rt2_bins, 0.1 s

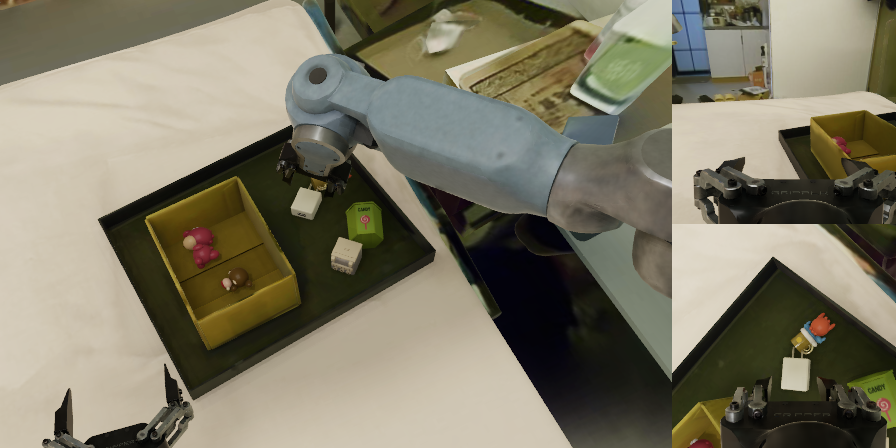R 734 -102 85, 33 -1 -94, -62 -76 -21, 50. L 536 212 157, 95 -14 -29, -15 -99 -1, 104. Camera 186 104 892, 49 -22 -84, -41 -91 0

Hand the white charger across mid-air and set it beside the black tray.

0 132 127 123 128 127 128 131 128 128 128 128 128 128 0
